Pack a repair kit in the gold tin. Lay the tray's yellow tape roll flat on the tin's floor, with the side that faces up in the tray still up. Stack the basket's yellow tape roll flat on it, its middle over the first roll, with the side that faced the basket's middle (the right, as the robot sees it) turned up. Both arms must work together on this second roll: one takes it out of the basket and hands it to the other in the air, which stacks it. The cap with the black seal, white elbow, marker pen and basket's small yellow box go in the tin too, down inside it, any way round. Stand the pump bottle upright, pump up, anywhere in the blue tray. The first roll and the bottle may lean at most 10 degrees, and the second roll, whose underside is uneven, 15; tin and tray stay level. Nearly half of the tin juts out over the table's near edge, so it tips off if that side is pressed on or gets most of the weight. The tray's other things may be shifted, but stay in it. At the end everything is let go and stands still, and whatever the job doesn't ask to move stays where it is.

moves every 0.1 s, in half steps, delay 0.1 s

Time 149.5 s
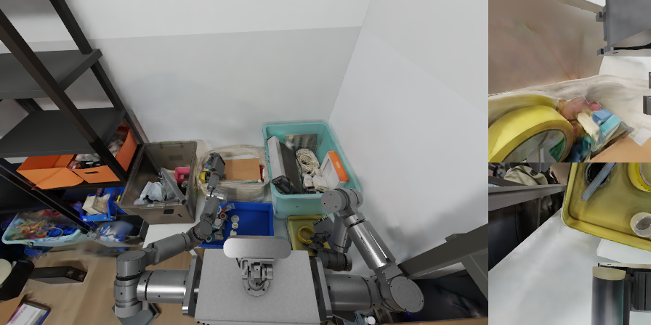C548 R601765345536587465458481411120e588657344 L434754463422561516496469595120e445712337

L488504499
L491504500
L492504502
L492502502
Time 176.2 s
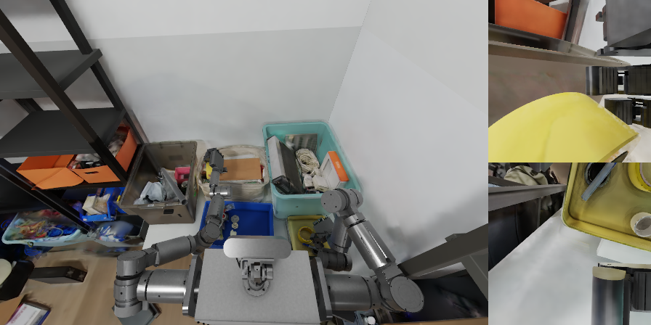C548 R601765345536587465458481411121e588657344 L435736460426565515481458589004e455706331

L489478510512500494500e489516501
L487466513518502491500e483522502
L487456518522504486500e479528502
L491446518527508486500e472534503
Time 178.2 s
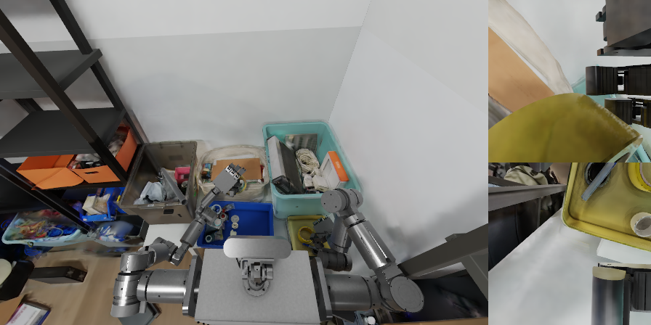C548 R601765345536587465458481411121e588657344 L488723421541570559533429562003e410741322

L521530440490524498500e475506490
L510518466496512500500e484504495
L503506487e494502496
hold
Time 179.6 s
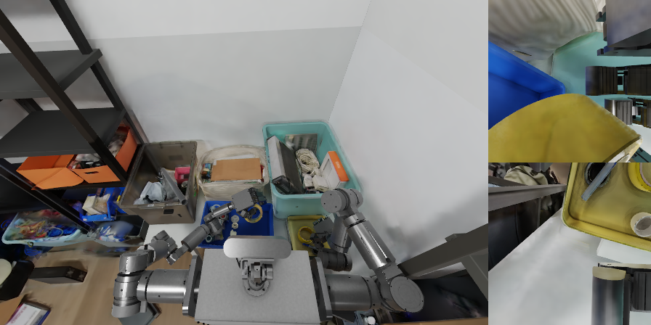C548 R601765345536587465458481411121e588657344 L514749389549587507567458561003e409739324

L534586411472528525500e516482519
L514552448484516517500e510488511
L504518482495506507500e504494504
hold
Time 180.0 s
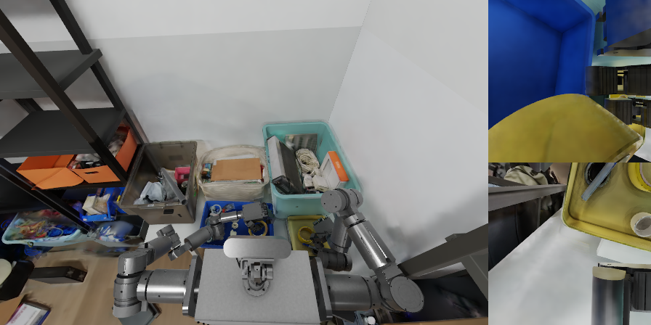C548 R601765345536587465458481411121e588657344 L523768370530593479585484551003e412735327

hold
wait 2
R498500501499498498500e499498498
R494500505500488496500e497498499
R485502510501476493500e493502499
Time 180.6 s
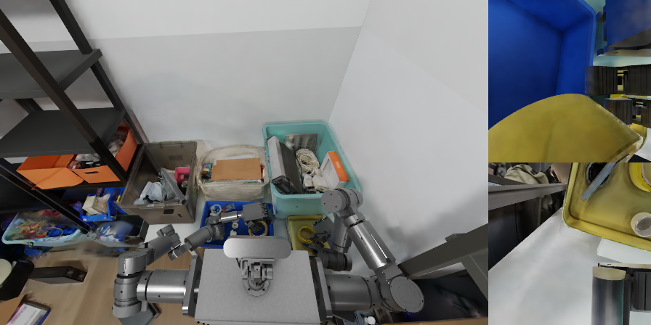C548 R600765345537586465460481410121e588657343 L523768370530593478585485551003e412735328

R477504512499464489500e488500499
R468502516499452485500e485498497
R458500519503442483500e483500497
R448500517504436482500e480504497
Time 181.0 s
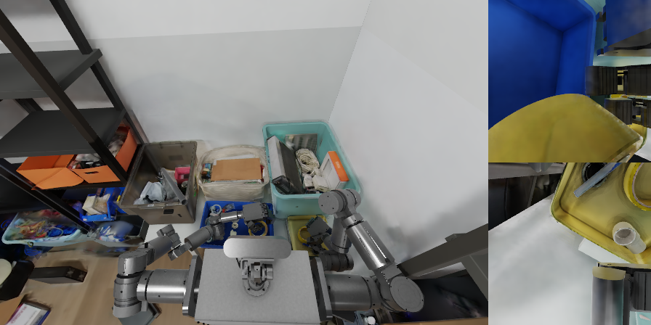C548 R595766348554582480487485402122e586657343 L523768370530593478585485551003e412735328

R440498515508430480500e478504496
R430494513512424480500e478502496
R422492506513420482500e477502494
R416488498516418483500e476500492
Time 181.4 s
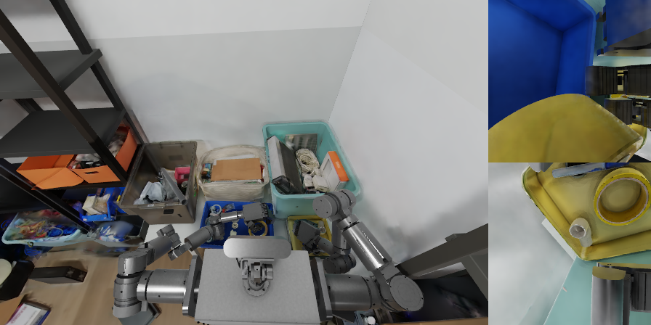C548 R582765352567572519537490408122e581658342 L523768370530593478585485551003e412735328

R409484488521418485500e476500492
R405482476523420488500e476502492
R407478467523424493500e476500492
R413476457524428495500e478500491
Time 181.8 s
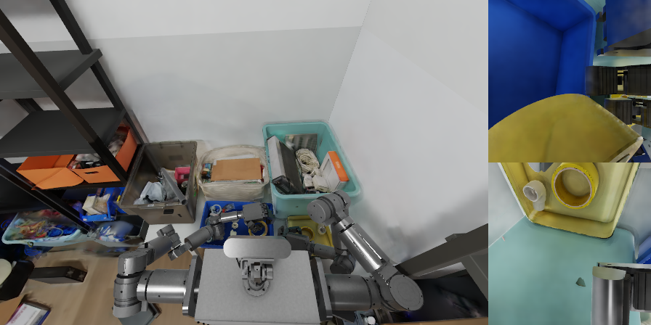C548 R563761349548558566583496444122e576659341 L523768370530593478585485551003e412735328

R421474450523432497500e480502492
R431474448521440501500e483502493
R441476449518448504500e484504495
R454480454515458503500e487504497
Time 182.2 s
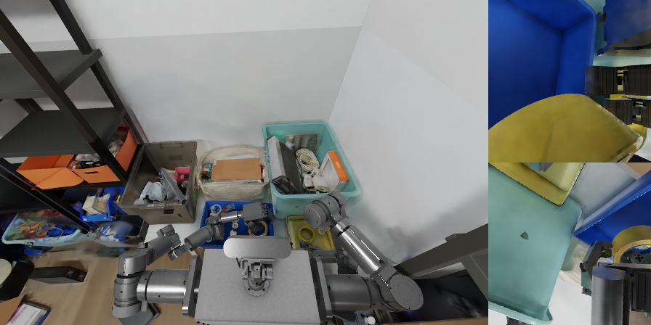C548 R547755338510544589599502488122e572658339 L523768370530593478585485551003e412735328

R468484463511470504500e492504497
R482492478506484504500e496504500
R494496492503494501500e498502501
hold
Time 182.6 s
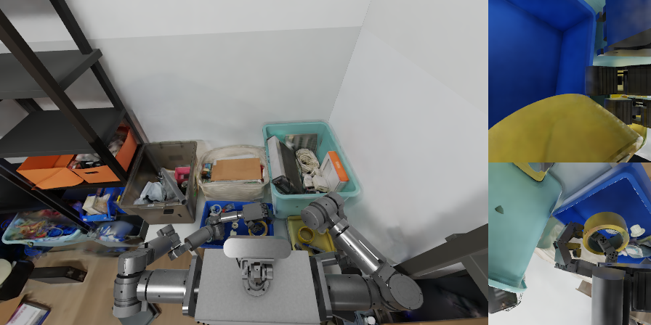C548 R542753332493538592600504506122e571659339 L523768370530593478585485551003e412735328

hold
hold
hold
R487504505504500504500e500512504
R456512515513502512500e501540511
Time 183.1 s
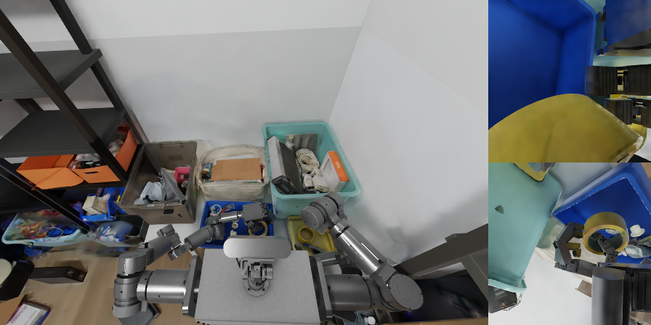C548 R542752332493538592600504506122e571659339 L523768370530593478585485551003e412735328

R423520525520506521500e498568514
R405524530526512525500e498596514
R406528532528522524500e497612508
R421532531525530519500e496614497
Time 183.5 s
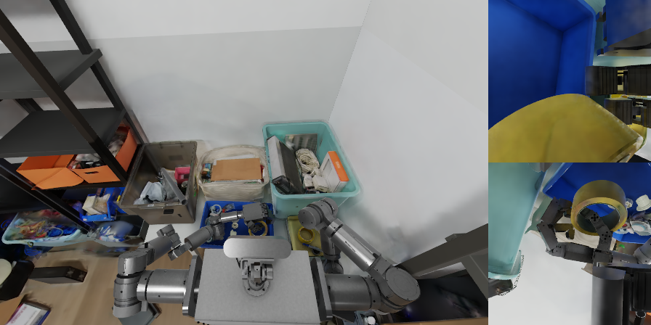C548 R524756338494519598598519503122e570675341 L523768370530593478585485551003e412735328

R443532524522532512500e496606488
R463530516513528504500e496582484
R482522509507518501500e498550487
R495508503502508499500e499520494
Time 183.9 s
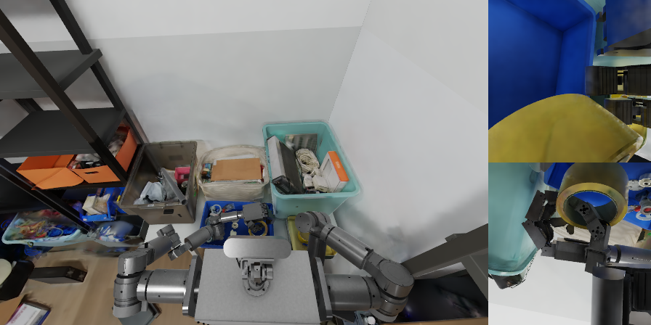C548 R513762343513505599595527487122e570694340 L523768370530593478585485551003e412735328

hold
hold
hold
hold
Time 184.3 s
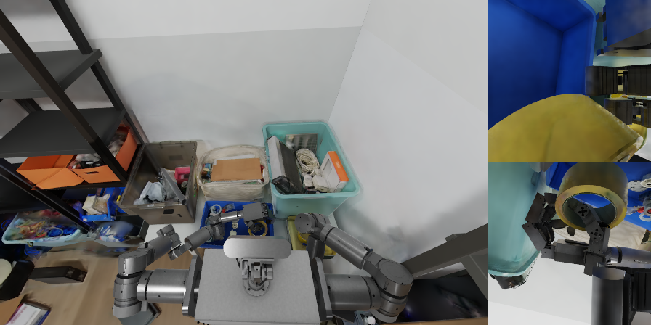C548 R513762343515504599595526484122e570695339 L523768370530593478585485551003e412735328

R499502512495496494500
R500502522489492488500
R501500524491492487500e537448524
R501498515494494492500e544476520
R504500516
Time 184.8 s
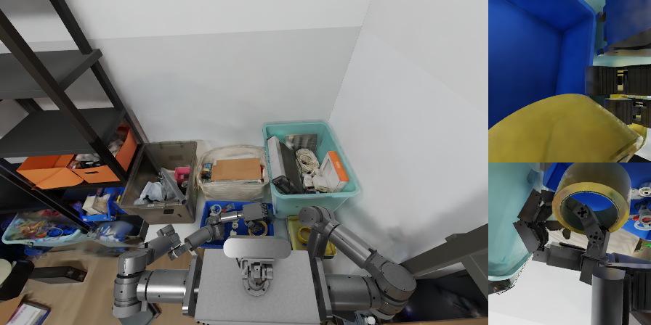C548 R513763346511509599598518488122e573688342 L523768370530593478585485551003e412735328

R502502517499500498500
R500502518
R501502515499498498500e528496511
R502500513e532498511
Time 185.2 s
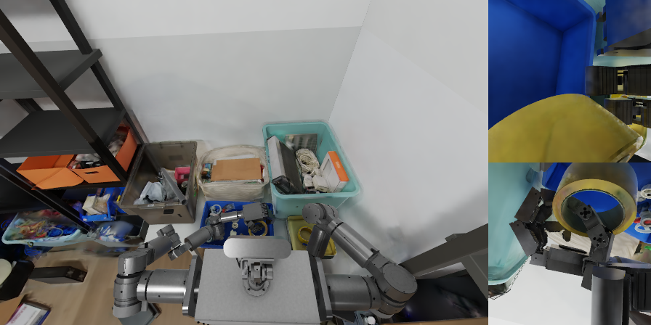C548 R513763349510510599598517488122e576685343 L523768370530593478585485551003e412735328

R502500513499500498500
R499502512
R500502509497500499500
R502500508
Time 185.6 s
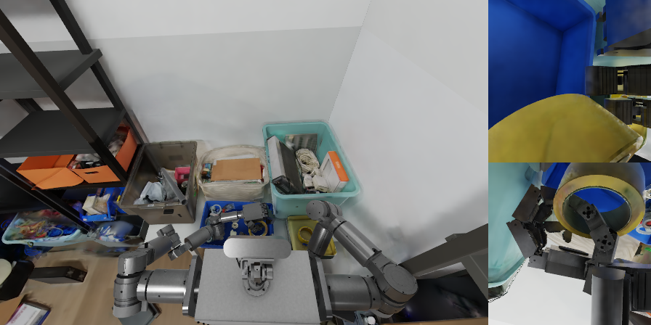C548 R513763352510511599598516489122e580685345 L523768370530593478585485551003e412735328

R501500506e515500503
R500500504e515504503
R501500506
R501500506
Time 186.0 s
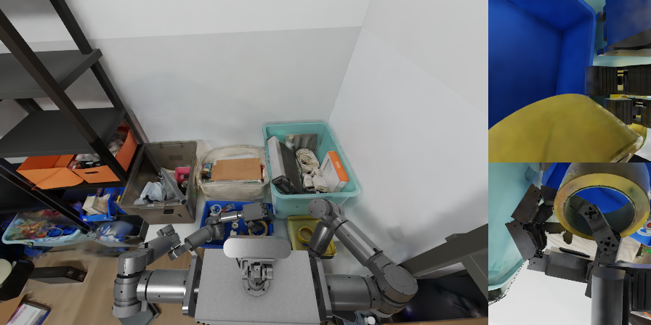C548 R514764353510512599598515489122e582684345 L523768370530593478585485551003e412735328

R501500506
R500502504
R500502504
R500500504
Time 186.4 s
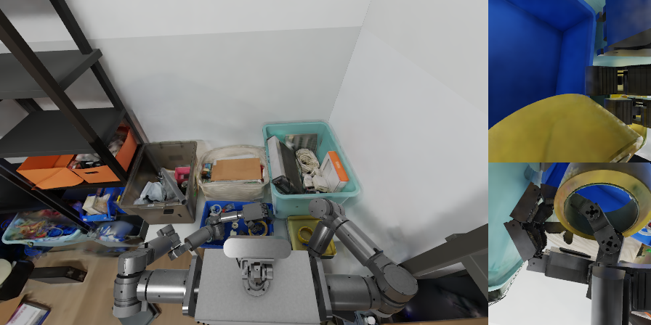C548 R513764354510512599598516488122e583684346 L523768370530593478585485551003e412735328

R500500504
R500500504
R500500504
R500500504
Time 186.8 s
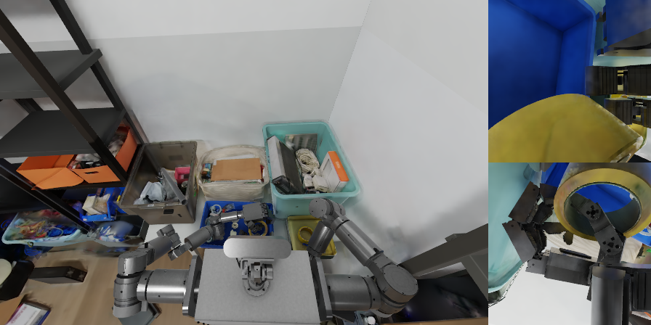C548 R513764355510512599598516488122e583684346 L523768370530593478585485551003e412735328

R501500506
R500500504
R500500504
R499500503500500500460
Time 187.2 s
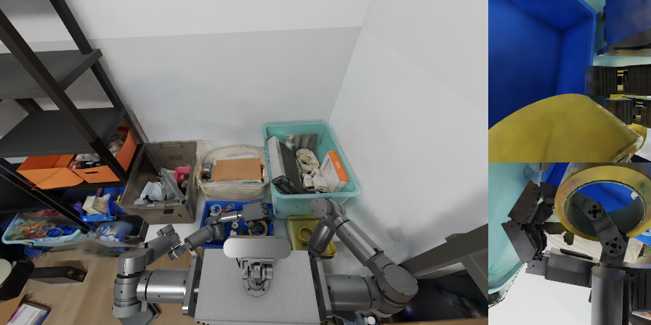C548 R513764356510512599598516488122e583683346 L523768370530593478585485551003e412735328

R500500500500500500460
R500500500500500500487
R500500500502500499485
R500500500502500499487
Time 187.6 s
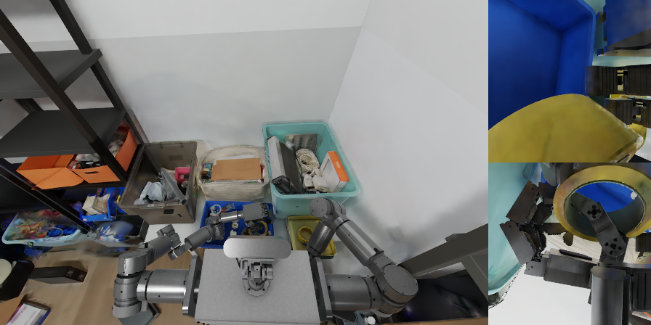C548 R513764356510513599598516488086e583683346 L523768370530593478585485551003e412735328

R500500500500498500487
R500500500500500500487
hold
hold
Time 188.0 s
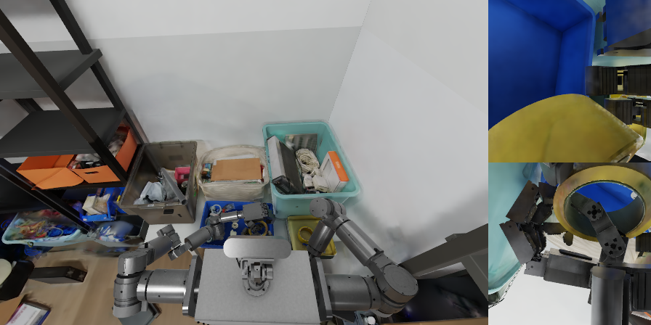C548 R513764356509512599598516489086e583683346 L523768370530593478585485551003e412735328

hold
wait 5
L500500500500500500524
L500500500500500500524
L502500499500500500514
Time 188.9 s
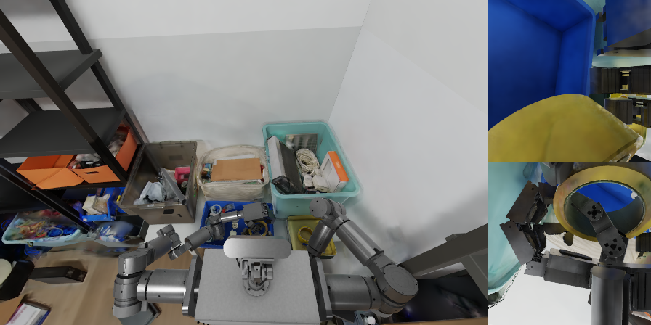C548 R513764356510512599598515489086e583683346 L523768370530593478585485551014e412735328

hold
hold
hold
L500500500500500500519
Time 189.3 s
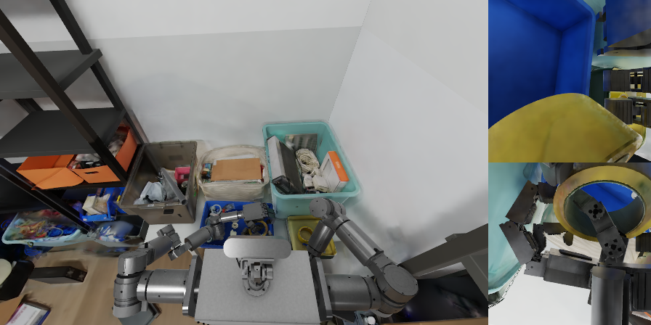C548 R513764356510512599598515489086e583683346 L523768370530593478585485551021e412735328

L500500500500500500519
L500500500500500500509
hold
hold
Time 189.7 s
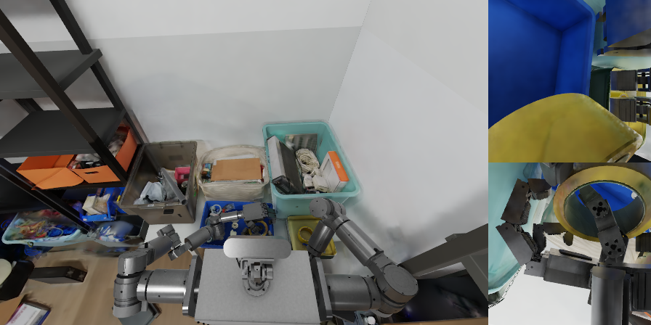C548 R513764356510512599598515489086e583683346 L523768370530593478585485551038e412735328

hold
L495482498
L492466497
L490460498
L486458498e478510491
L482452496e473510491
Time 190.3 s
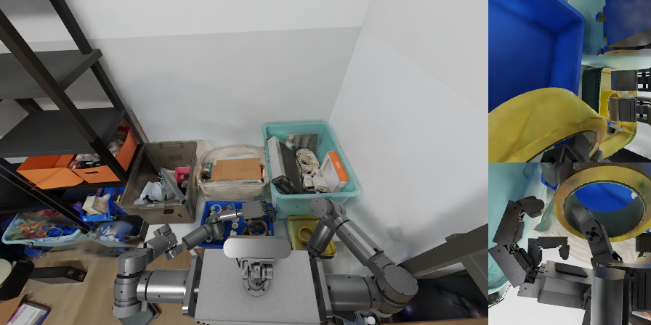C548 R513764356510512599598515489086e583683346 L522759369531592477585484550038e407735328

L477450498
L473454500
L471462501
L482482500
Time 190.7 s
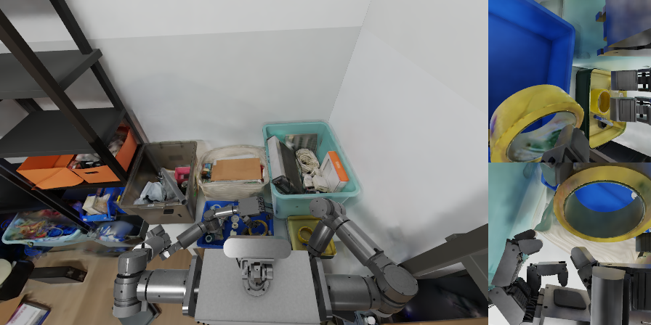C548 R513764356510512599598515489086e583683346 L517749368531592478585484550038e401735328

L496496500
hold
hold
R518498500496504500490e501488502
R562496498484514499490e501466502
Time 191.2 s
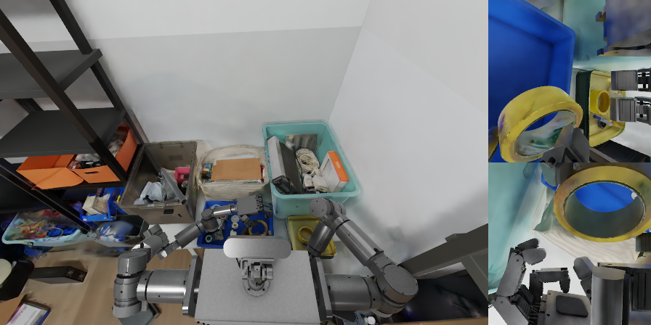C548 R514764356510513599598515488086e583682346 L516747369531593478585484551038e398735329

R611488498477526498490e498444501
R641478500477532498490e496436497
R638472502480532497490e497440495
R592474505489522496490e500458496
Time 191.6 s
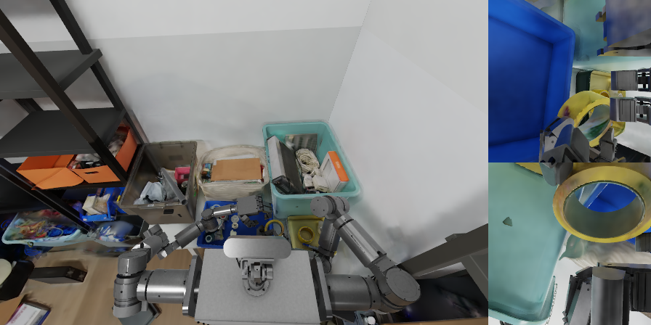C548 R538762356529529591594510467086e583673346 L516747369531593478585484551038e398735329

R538488503497508499490e499482498
R507498501
hold
hold
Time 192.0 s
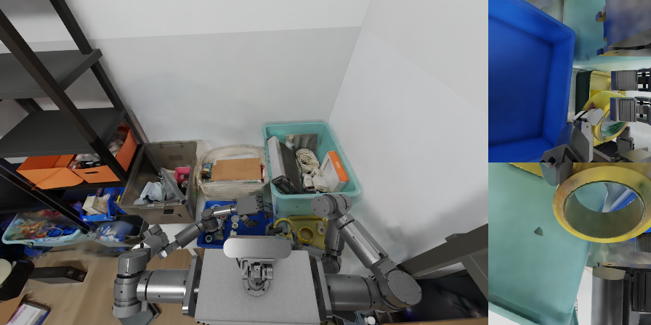C548 R546759356535531588591508460086e583669345 L516747369531593478585484551038e398735329

hold
R509504504498508501490e500502500
R533512517491526505490e498510501
R565522527487548509490e499518503
R589526529487564513490e499530503
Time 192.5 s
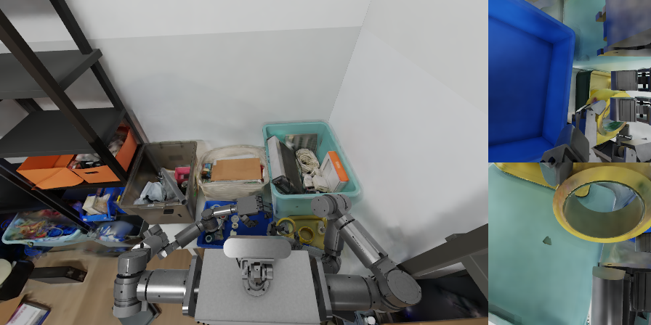C548 R552761359546536581585509448086e583670345 L516747369531593478585484551038e398735329

R604528519486572516490e499534503
R607524508490574516490e501532502
R598518499496566513490e501532502
R580510493498552510490e500524500
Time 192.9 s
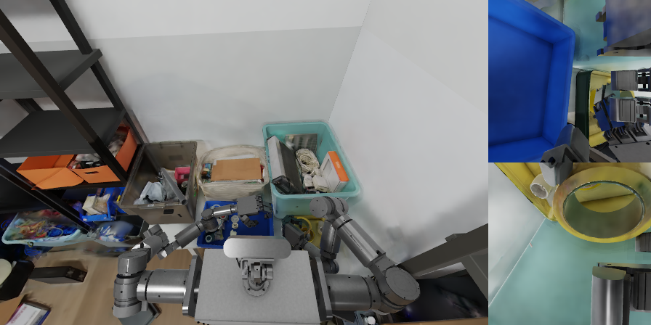C548 R572766362574550545546511412086e583676346 L516747369531593478585484551038e398735329

R548504493499530507490e500514500
R519502497501512502490e500506500
hold
hold
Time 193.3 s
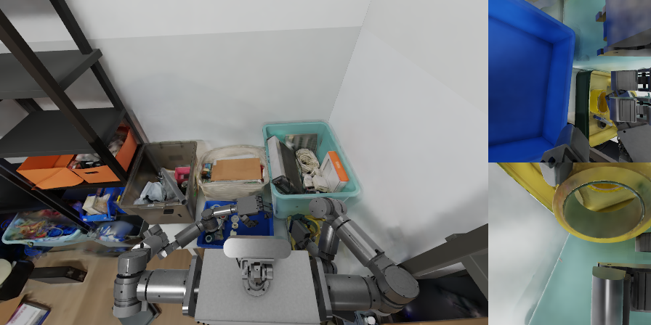C548 R581767361579553530528512405086e583679346 L516747369531593478585484551038e398735329

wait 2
R500502500
R499504498
R499504498
R499504498
R500504500
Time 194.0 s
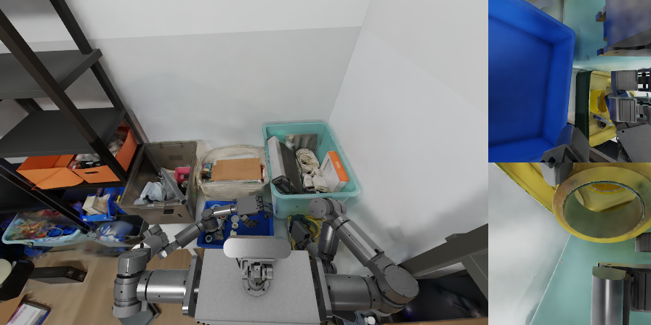C548 R581768361580553529527511405086e583680346 L516747369531593478585484551038e398735329

R498506501
R497506499
R499504498
R499504498501498502490
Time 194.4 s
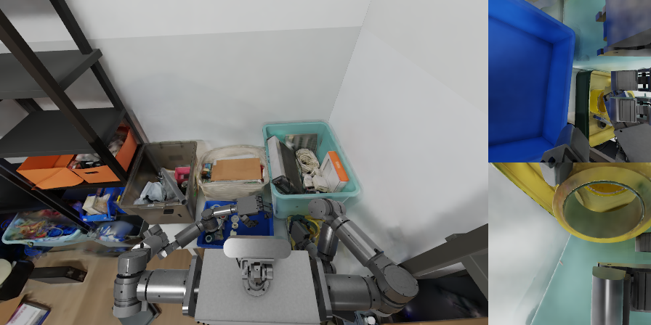C548 R581769361580553529527511404086e582681346 L516747369531593478585484551038e398735329

R499504498
R499506498
R499506498
R500504500
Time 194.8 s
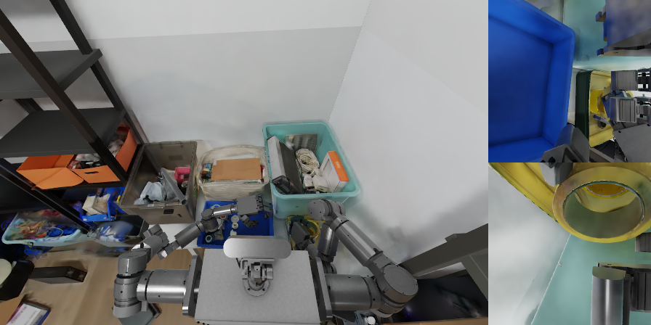C548 R581770360579553530528512405086e583683346 L516747369531593478585484551038e398735329

R498504501e510506502
R497504499e510506502
R499506498
R499506498
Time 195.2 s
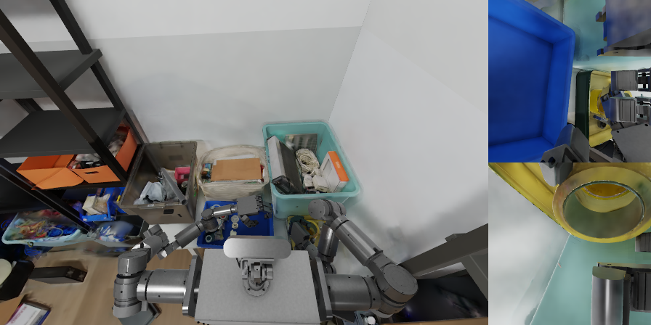C548 R580771360579553530529512405086e583684346 L516747369531593478585484551038e398735329

R500504500
R499504498
R499506498
R499506498
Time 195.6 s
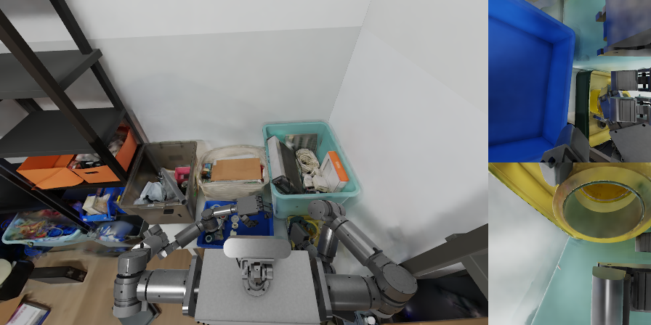C548 R580772360579553530528512405086e583685346 L516747369531593478585484551038e398735329

R500504500
R498504501
R498504501
R499506498
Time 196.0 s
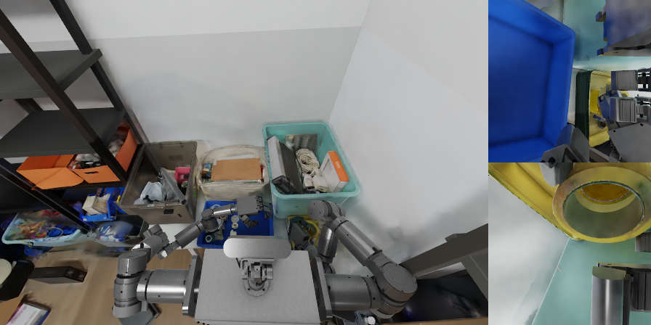C548 R580773360579553530528512405086e583686346 L516747369531593478585484551038e398735329

R499506498
R499504498
R500504500501500502490
R500506500
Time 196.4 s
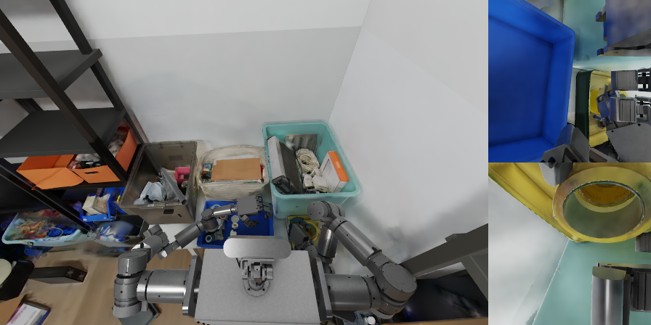C548 R580774360579553530528512405086e583687346 L516747369531593478585484551038e398735329

R499506498
hold
R498502501
R498504501
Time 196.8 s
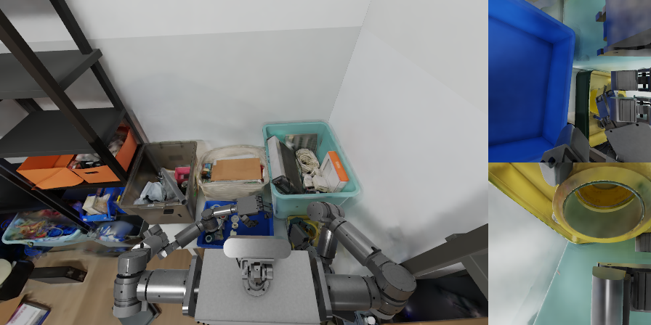C548 R580775359579554530528513405086e583689346 L516747369531593478585484551038e398735329

R500506500
R500506500
R500504500
hold
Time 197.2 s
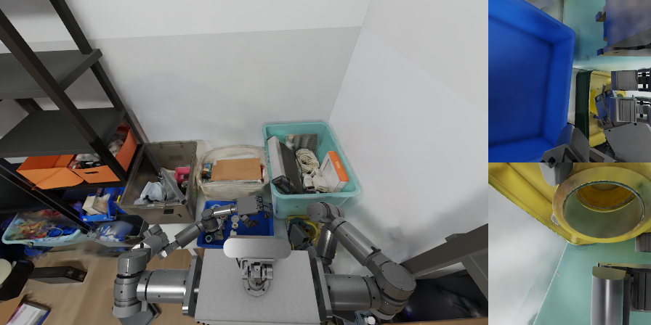C548 R580776359579554530528513405086e583689346 L516747369531593478585484551038e398735329

R500504500
R500506500
R500506500
R500504500
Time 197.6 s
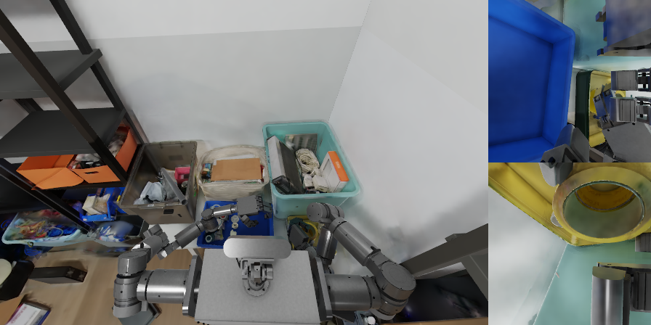C548 R580777359579554530528513405086e583690345 L516747369531593478585484551038e398735329

R500504500
hold
R500504500
R500506500
